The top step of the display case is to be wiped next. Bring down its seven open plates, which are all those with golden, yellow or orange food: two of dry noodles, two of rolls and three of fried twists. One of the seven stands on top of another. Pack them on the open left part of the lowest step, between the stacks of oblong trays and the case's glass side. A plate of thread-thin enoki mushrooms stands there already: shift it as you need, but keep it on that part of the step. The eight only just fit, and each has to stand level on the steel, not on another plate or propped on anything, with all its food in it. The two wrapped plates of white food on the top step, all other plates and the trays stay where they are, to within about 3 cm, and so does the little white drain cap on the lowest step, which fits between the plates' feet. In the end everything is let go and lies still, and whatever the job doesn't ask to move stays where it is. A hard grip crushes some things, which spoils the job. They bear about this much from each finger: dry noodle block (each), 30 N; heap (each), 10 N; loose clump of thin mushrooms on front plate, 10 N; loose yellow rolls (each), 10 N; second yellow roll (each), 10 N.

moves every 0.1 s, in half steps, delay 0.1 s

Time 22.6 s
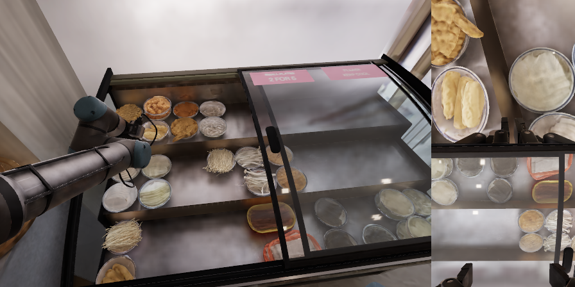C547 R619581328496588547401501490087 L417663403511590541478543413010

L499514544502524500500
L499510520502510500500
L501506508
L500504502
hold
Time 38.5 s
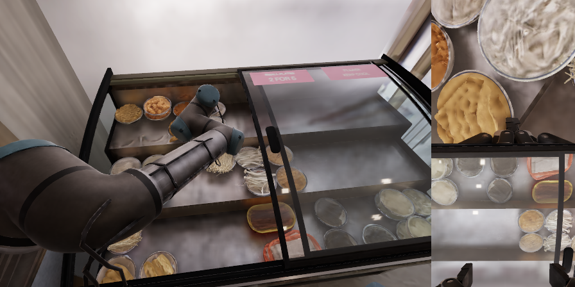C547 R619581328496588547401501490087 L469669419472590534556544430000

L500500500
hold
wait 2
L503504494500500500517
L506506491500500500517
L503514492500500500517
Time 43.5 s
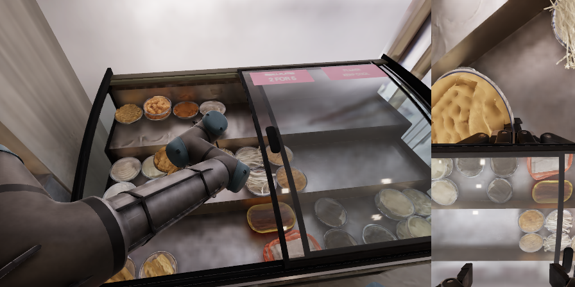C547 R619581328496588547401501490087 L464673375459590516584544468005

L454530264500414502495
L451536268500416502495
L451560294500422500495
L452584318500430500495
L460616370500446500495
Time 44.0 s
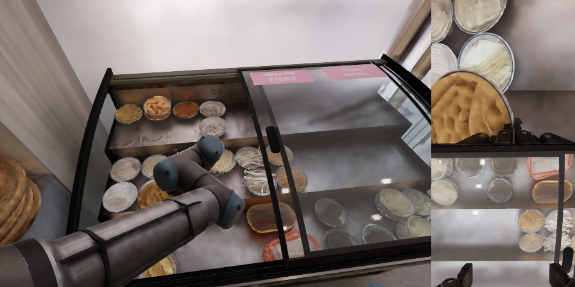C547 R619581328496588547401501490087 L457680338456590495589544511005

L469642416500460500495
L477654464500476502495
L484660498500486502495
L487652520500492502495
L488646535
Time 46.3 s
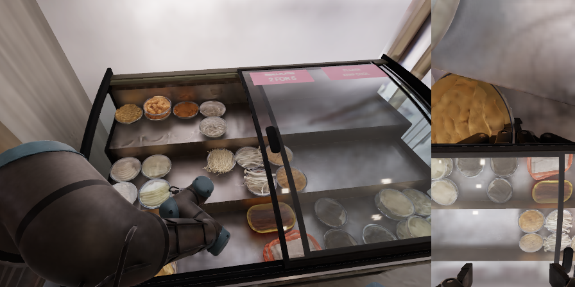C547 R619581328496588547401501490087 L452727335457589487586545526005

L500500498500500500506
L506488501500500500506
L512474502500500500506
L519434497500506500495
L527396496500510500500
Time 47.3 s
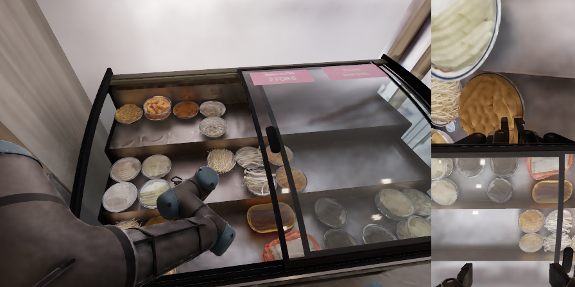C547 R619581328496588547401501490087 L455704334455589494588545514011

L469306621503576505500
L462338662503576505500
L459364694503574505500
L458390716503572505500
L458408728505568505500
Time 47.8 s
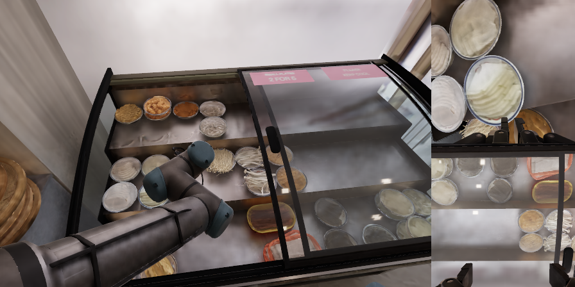C547 R619581328496588547401501490087 L450675357455588515585547477011

L457422734505568507500
L457428738505566507500
L454432740503566505500
L454432740503566505500
L454434740503566505500
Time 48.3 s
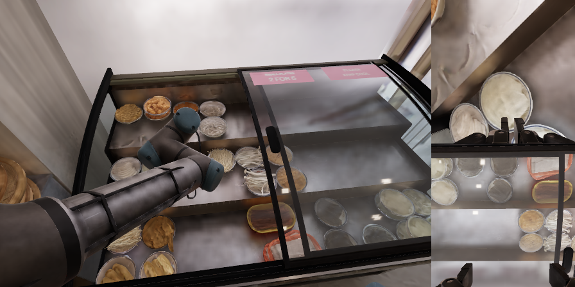C547 R619581328496588547401501490087 L444664392462587532571550450011

L456434740503566505500
L457440734505564505500
L458444728505564505500
L460466702503554505500
L462488678504546503500
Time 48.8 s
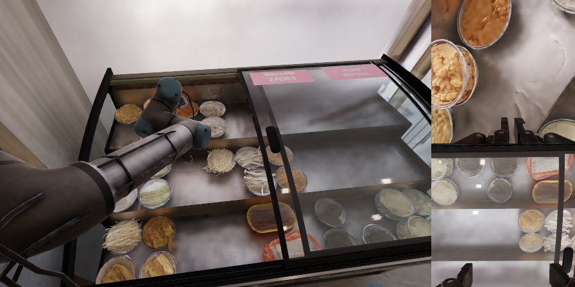C547 R619581328496588547401501490087 L438656424471586543552552432011

L469506633502532502500
L475518593502520502500
L485518556500512500500
L491514531
L496508515
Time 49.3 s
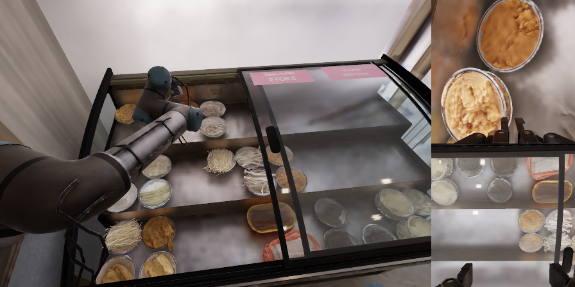C547 R619581328496588547401501490087 L434657444478585548539553425011

L499504506
hold
hold
hold
hold
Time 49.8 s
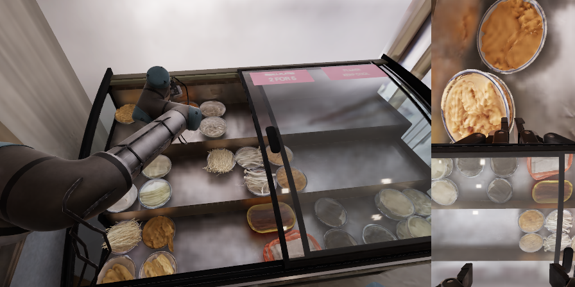C547 R619581328496588547401501490087 L434658445479585548539553424011

L497512508500500500506
L494526515500500502506
L488542524500500502506
L485556530500500502506
L485554530
L485552528
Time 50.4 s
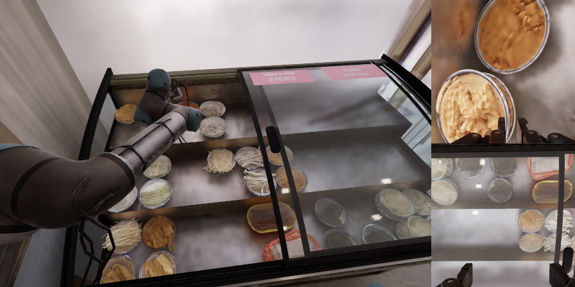C547 R619581328496588547401501490087 L432663448478585548539553424017

L491538521
L494524515
L496512510
L497506506
hold
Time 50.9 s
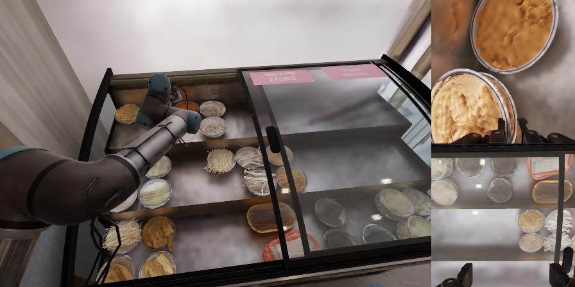C547 R619581328496588547401501490087 L431667450478585548538553424017

hold
hold
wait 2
L500498500500500500483
L500498498500500500483
L500498498500500500483
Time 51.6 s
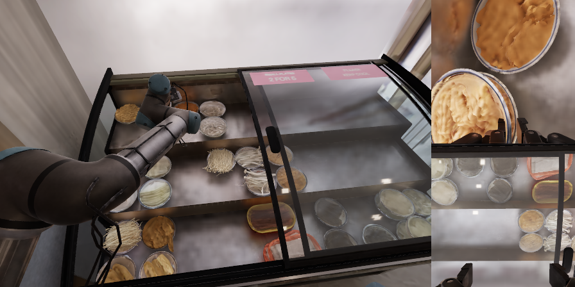C547 R619581328496588547401501490087 L431667451478585548538553424017

L500496498
L503482492494500497495
L506466487488500496495
L509454483483500495495
L509444483483498495495
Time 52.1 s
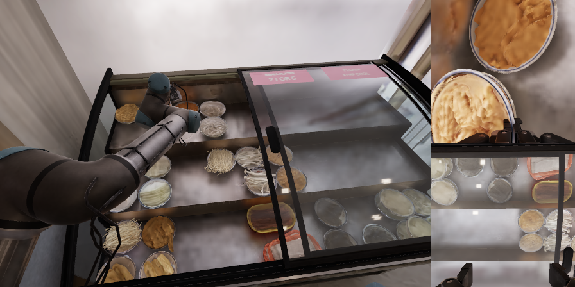C547 R619581328496588547401501490087 L431666449479587545539550423005

L508454487486498496495
L506466491490498496495
L503478494
L502486498
L500490500
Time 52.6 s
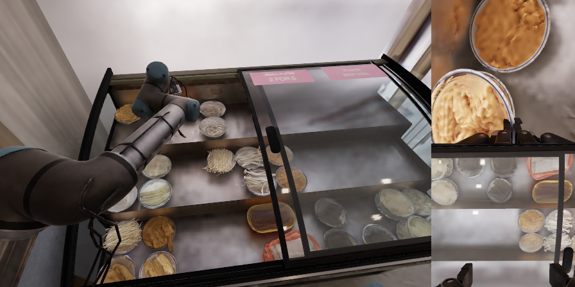C547 R619581328496588547401501490087 L432661448480590540540545420005

L500492502
L500492502
L500494502
hold
hold
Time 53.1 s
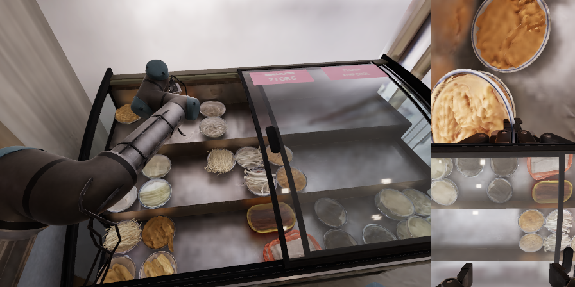C547 R619581328496588547401501490087 L432660448480590539540544420005

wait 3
L508504489500496500495
L514506476500492500495
L533510442500480500495
L552514411500468500495
L575520370500452500495
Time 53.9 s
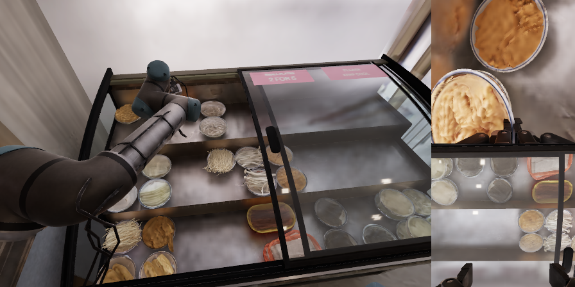C547 R619581328496588547401501490087 L434660445479590539544544422005

L592524338500438500495
L606528314500428502495
L612530299500422502495
L614532291500418502495
L614532287500416502495
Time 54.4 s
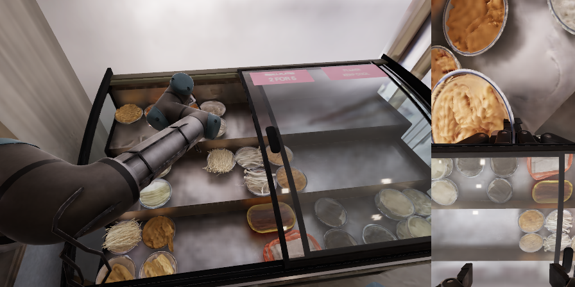C547 R619581328496588547401501490087 L448664422468590530566544439005

L613534285500414502495
L611534283500414502495
L607534280500412502495
L606534278500410502495
L602534275500408502495
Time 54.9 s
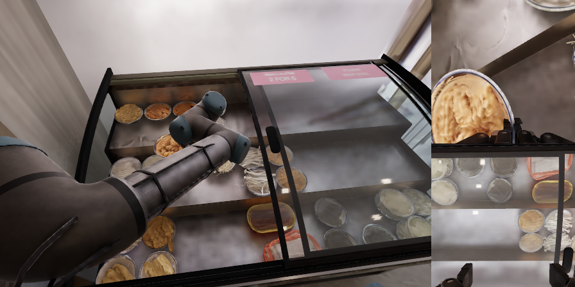C547 R619581328496588547401501490087 L467669387458590511587544478005

L600534275500408502495
L596534274500406502495
L592536272500406502495
L585550279500410502495
L578564284498414502495
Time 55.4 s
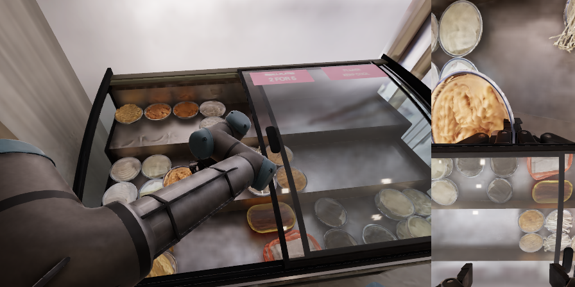C547 R619581328496588547401501490087 L482674353457590490587544521005

L565590306498426502495
L554612326498436502495
L540636361498452502495
L530654389500466502495
L519662408500478502495
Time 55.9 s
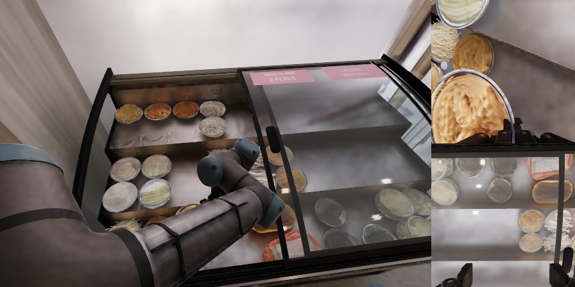C547 R619581328496588547401501490087 L490687329463590477576544548005

L513662419500488502495
L510642412500494502495
L509626404
L506612408
L505604416
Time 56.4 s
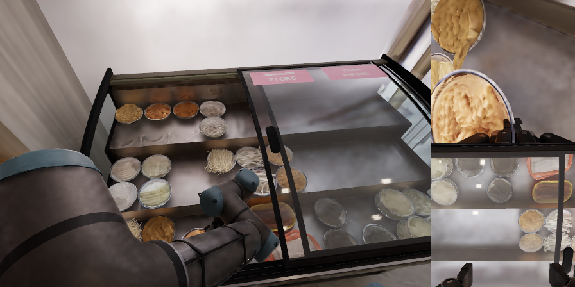C547 R619581328496588547401501490087 L493709316464590474572544553005

L502598438
L501592458
L498578473
L498562486
L497544491
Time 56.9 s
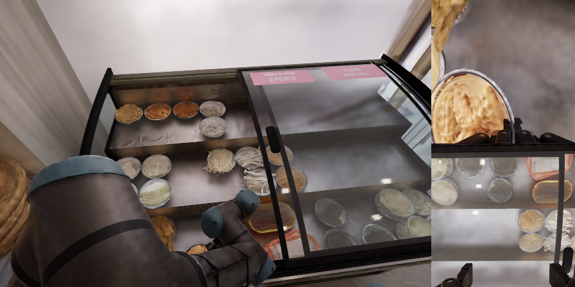C547 R619581328496588547401501490087 L494723308464590474572544554005

L497528493
L497518495
L499510496
L499506496
L499504496
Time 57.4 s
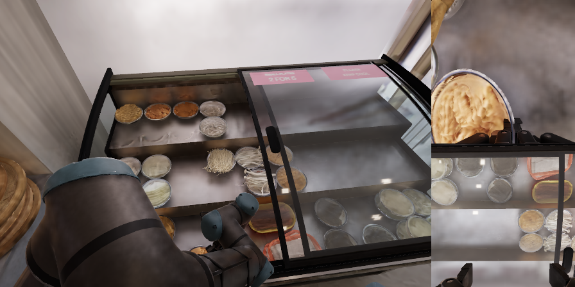C547 R619581328496588547401501490087 L493727308464590474572544553005

L499504496
L498504498
hold
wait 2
L500500500498500500514
L502500500498500500506
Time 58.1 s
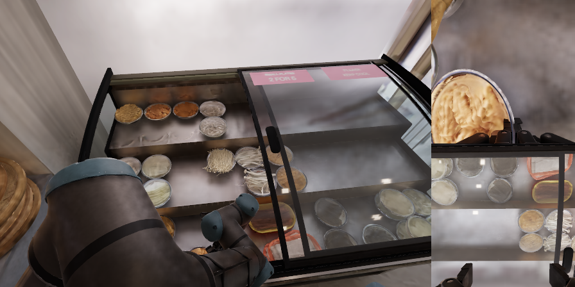C547 R619581328496588547401501490087 L493727307464589474572545553005

L505488505498500500506
L511476508500500500506
L511438520500504500495
L509404530500510498500
L491360547500524498500
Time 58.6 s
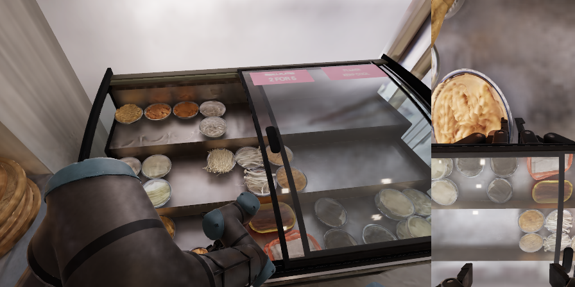C547 R619581328496588547401501490087 L494725308463589473572545553011

L470330562500538498500
L448312585500552498500
L433306603502560500500
L421316627502568500500
L414326646502570500500
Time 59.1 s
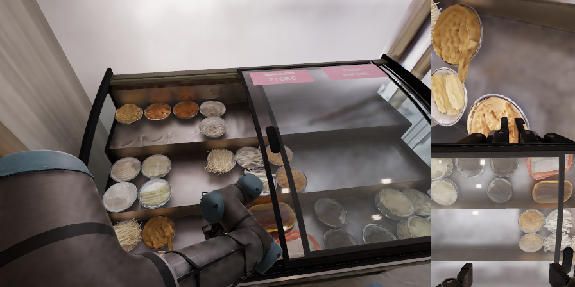C547 R619581328496588547401501490087 L488698319459589483583545534011

L409350668500574500500
L404368683500574500500
L402394699500574500500
L400414709500574500500
L401430717500574500500
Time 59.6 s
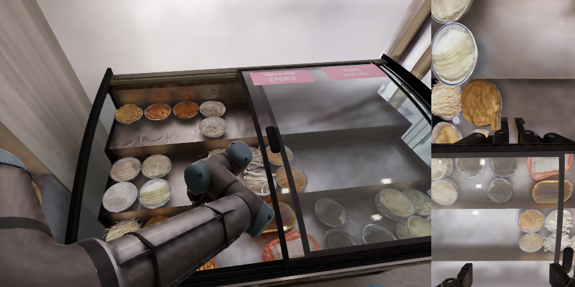C547 R619581328496588547401501490087 L476680343455589498589545504011

L403440722502572500500
L403450722502572500500
L402452724502572500500
L400454723502572500500
L400454723502572502500
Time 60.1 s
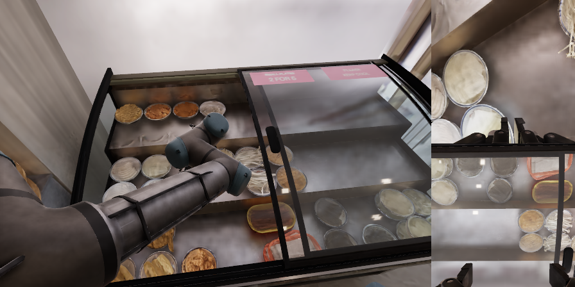C547 R619581328496588547401501490087 L461671379459590516584544467011

L400454723502572502500
L400454723502572502500
L400454723500572502500
L400454723500572500500
L403460718500568500500
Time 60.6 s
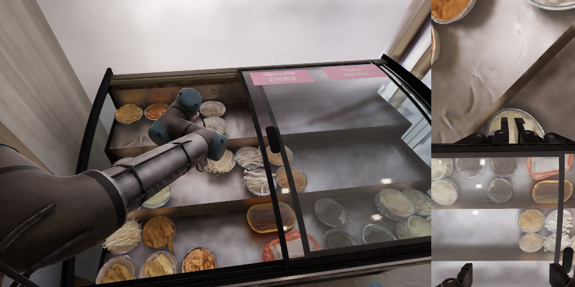C547 R619581328496588547401501490087 L449666409467590529568544441011

L406466712502566500500
L416486685502556500500
L426504661502546500500
L443518617502532500500
L457526582502522500500
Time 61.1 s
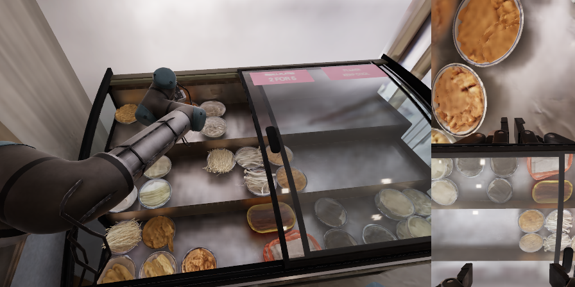C547 R619581328496588547401501490087 L435663441478590538544544422011

L472522548500512500500
L482514527500506500500
L490506515
L493502507
L495500503
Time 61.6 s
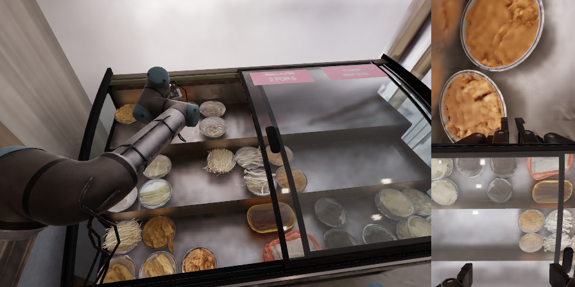C547 R619581328496588547401501490087 L432666446480590540540544420011

L496498501
hold
hold
hold
hold
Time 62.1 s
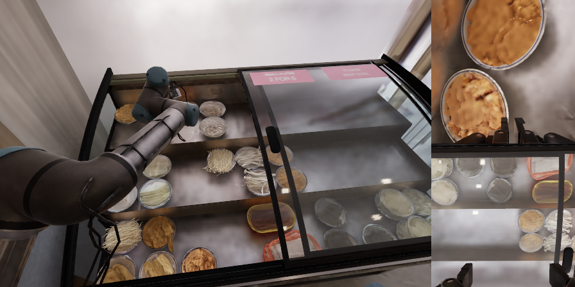C547 R619581328496588547401501490087 L432666447480590540540544420011

hold
L499506504500500500506
L497516508500500500506
L494532515500500500506
L490548523500500500506
L488554524
L488554526
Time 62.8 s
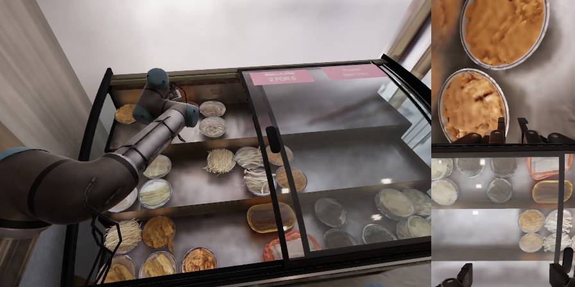C547 R619581328496588547401501490087 L431669448480590539540544420017

L490548523
L491542519
L494530513
L496520510
L499512506
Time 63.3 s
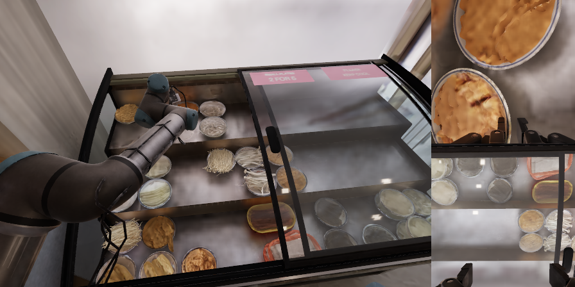C547 R619581328496588547401501490087 L429675451480590539540544420017

L499508504
L500506502
L500504502
hold
hold
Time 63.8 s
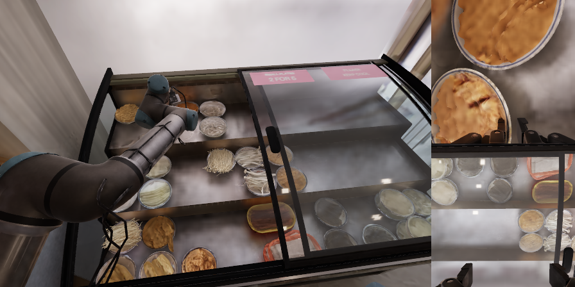C547 R619581328496588547401501490087 L429676452480590539540544420017

hold
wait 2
L500498498500500500483
L500498498500500500483
L500498498500500500483
L500496498
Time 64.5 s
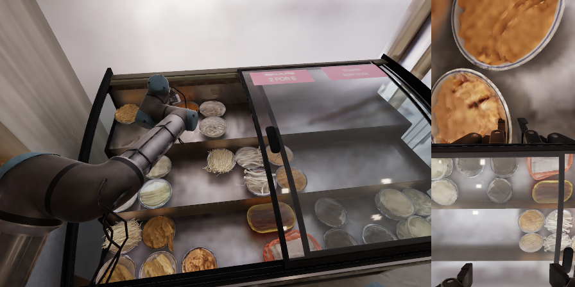C547 R619581328496588547401501490087 L429676452480590540540544420011

L501482494500500500495
L502466488500500500495
L502456484500500500495
L503448482
L504458486
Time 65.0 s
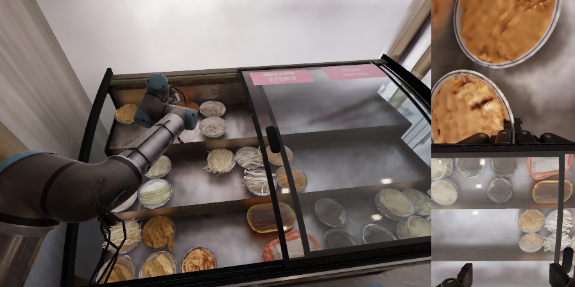C547 R619581328496588547401501490087 L429674451480590539540544420005

L504470490
L503480496
L502488498
L502492500
L502494500
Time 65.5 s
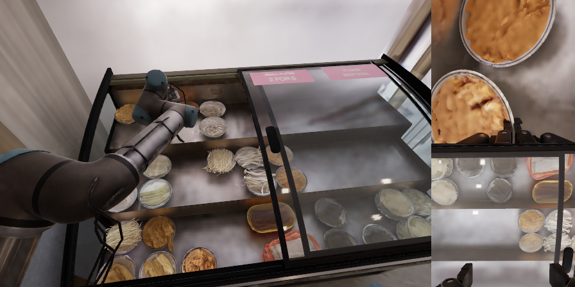C547 R619581328496588547401501490087 L429670449480590539540544420005

L502496500
hold
hold
hold
hold
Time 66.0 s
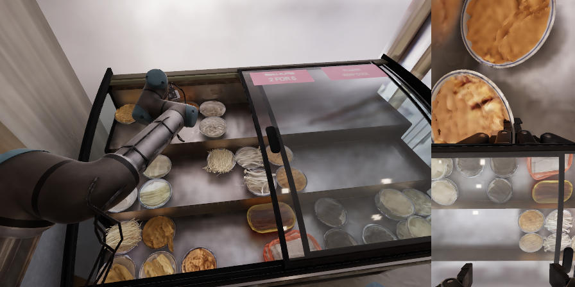C547 R619581328496588547401501490087 L430669449480590540540544420005

hold
L504500486500506500495
L508500475500514500495
L520500436500534500495
L532498402500552500495
L547498356500576500495
L559498319500596500495
L569498290502612500495
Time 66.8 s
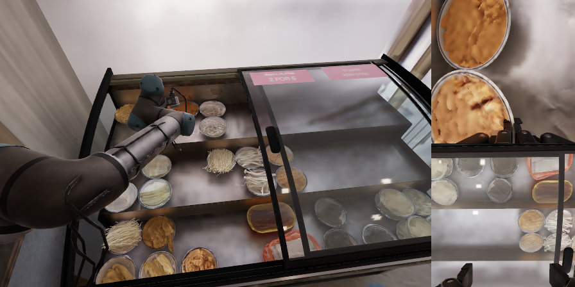C547 R619581328496588547401501490087 L433669439489590542524544413005

L576498275502624500495
L583502266502632500495
L588504265502638500495
L595510268502642498495
L601514271500644498495
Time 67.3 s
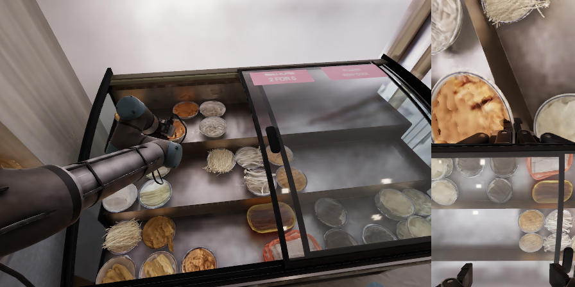C547 R619581328496588547401501490087 L445669406516590541467544416005

L610518276500646498495
L617522282500646498495
L628524287500646498495
L636526291500644498495
L645528298500642498495
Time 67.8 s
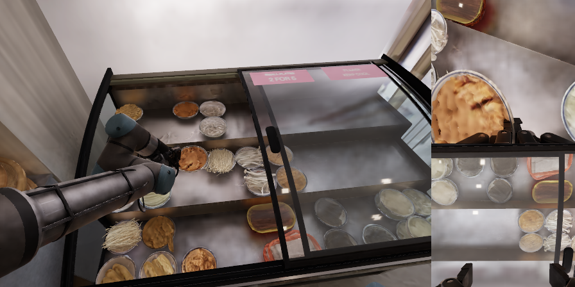C547 R619581328496588547401501490087 L462672373540590518418544462005

L650528303500640498495
L651540313500632498495
L652552321500624498495
L641578340498608498495
L628602356498594500495
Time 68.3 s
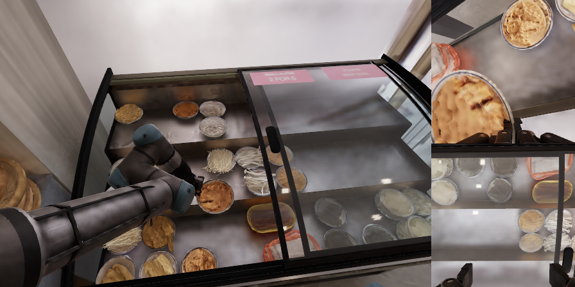C547 R619581328496588547401501490087 L484677345542590488414544525005

L604632381498570500495
L584652404498552500495
L563660419500534500495
L550662429500520500495
L541644419500510500495
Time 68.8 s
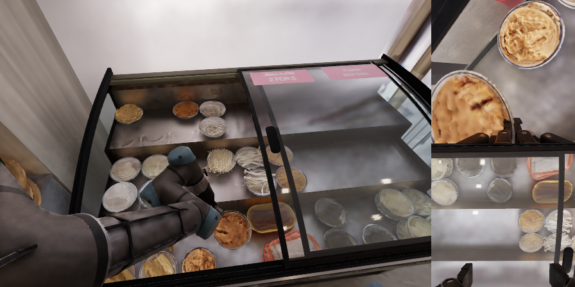C547 R619581328496588547401501490087 L500696328536590474428544553005

L539626409
L532612410
L527604417
L518596438
L510592459
